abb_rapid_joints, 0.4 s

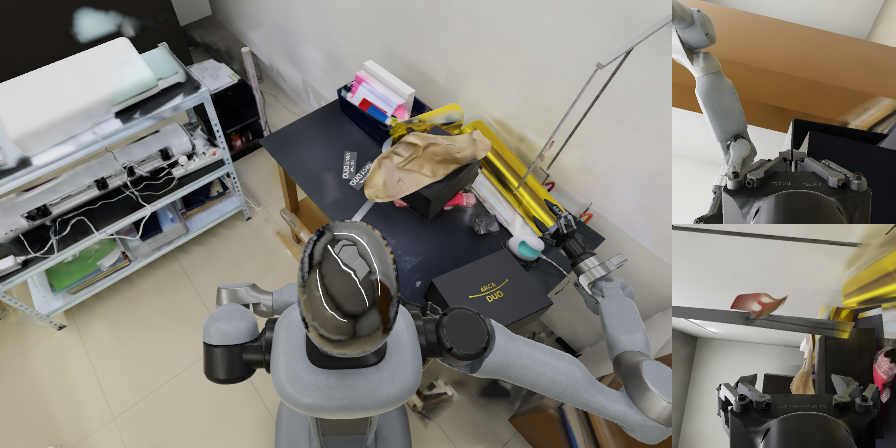R joints -152 22 88 83 145 -38 -45, 409 -596 277, 94 34 0, 4 -9 -100, 90. L joints 35 -74 57 -100 43 -22 3, 109 -338 154, -33 -94 0, -21 8 -97, 4. Camera -198 20 1214, 53 -2 -85, -4 -100 -1
T_ROB_R: MoveAbsJ [-152.3,22.0,87.7,83.2,145.0,-38.3,-44.7], vmax, fine, tool0;
T_ROB_R: g_MoveTo 89.5;
T_ROB_L: MoveAbsJ [34.9,-73.9,57.2,-100.3,43.4,-21.6,2.9], vmax, fine, tool0;
T_ROB_L: g_MoveTo 3.9;

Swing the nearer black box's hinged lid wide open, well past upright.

T_ROB_R: g_MoveTo 90.3;
T_ROB_L: MoveAbsJ [36.5,-73.7,55.0,-100.4,32.1,-23.3,4.1], vmax, fine, tool0;
T_ROB_L: g_MoveTo 0.0;
